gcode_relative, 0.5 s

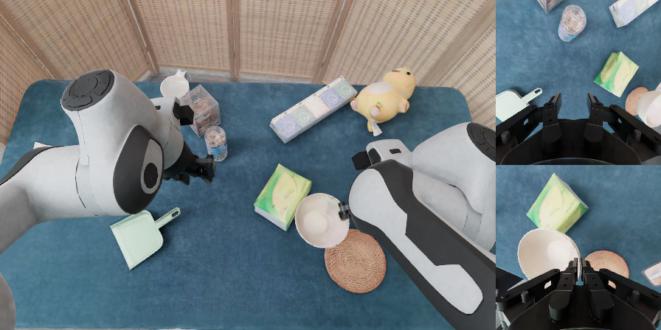R 413 -221 175, -7 25 -97, 30 -92 -26, 5. L 459 109 209, 2 -25 -97, 5 -97 25, 43. Camera 246 -8 838, 37 1 -93, 7 -100 1

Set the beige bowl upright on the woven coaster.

T1 G91 G1 X-16.6 Y-54.6 Z-27.1 A0.1 B0.0 C6.0 S0.4
T2 G91 G1 X-0.1 Y-0.2 Z-0.1 A0.0 B0.1 C0.0 S42.9
